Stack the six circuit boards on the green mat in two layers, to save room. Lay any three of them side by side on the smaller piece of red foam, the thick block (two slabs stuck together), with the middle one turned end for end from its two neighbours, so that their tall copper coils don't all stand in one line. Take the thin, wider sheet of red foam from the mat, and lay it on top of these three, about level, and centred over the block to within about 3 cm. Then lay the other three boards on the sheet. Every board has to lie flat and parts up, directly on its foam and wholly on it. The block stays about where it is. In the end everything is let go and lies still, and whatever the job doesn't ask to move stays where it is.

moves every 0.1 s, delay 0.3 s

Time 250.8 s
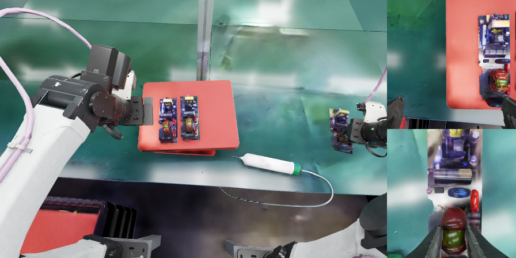C564 R619642314509594534597500474021 L453618317498591542600501503089

R455473506506495500490 L469516490497507499500
R455474504506496500490 L469517490497507499500
R454475504506496500490 L470517490497507498500
R453475504506496500490 L474517492497507498500
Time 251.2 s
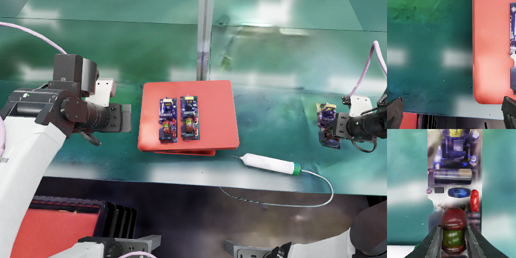C564 R606637315508593535598500479021 L439620314498591541600502501089

R454475504506496500490 L478516493497507498500
R454476503506496501490 L484515493498507498500
R455477503505496501490 L487514494498507498500
R455479502505496501490 L495511496498506497500
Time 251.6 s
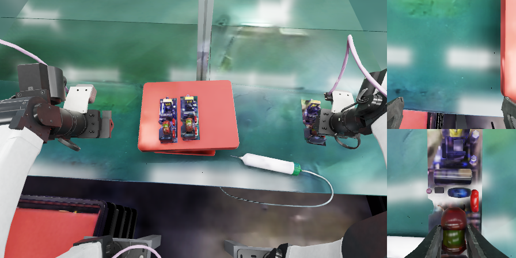C564 R592633317507593535599499483021 L427623312498591541600502500089

R454479501505496501490 L502509498498505497500
R454479501506497501490 L507509499497505497500
R454479500506497501490 L507509498497503496500
R455479500506497501490 L507509498496503496500
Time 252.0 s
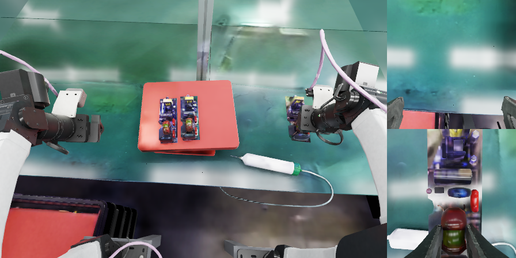C564 R580631318505593535599499487021 L422624311498591542600503498089

R456480501505497501490 L507509498496502496500
R456480501505498501490 L506509498496502497500
R456478502506498502490 L504509497496501497500
R456476504507498502490 L503509497496501498500
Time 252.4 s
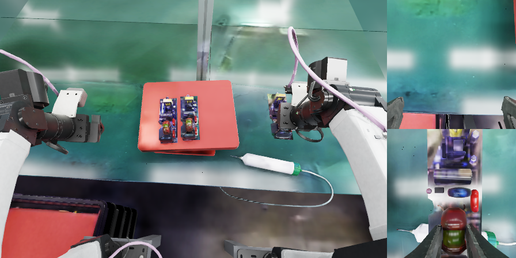C564 R564629318503593536600499492021 L423624311500590543600502495089

R456475506508498502490 L502508497497500499500
R456477507507498502490 L501505498
R455480507507498502490 L501502499
R456485507505498502490
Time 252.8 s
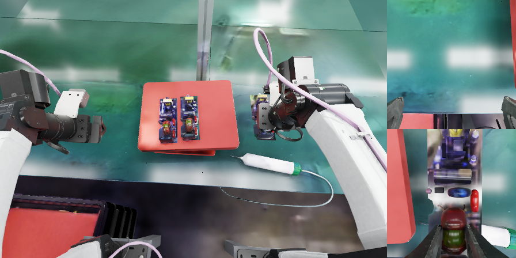C564 R551628318502594535600499496021 L424626311502591541600500494089

R456489507504498502490
R457492507504498502490
R460492507505499502490
R469491507505499502490
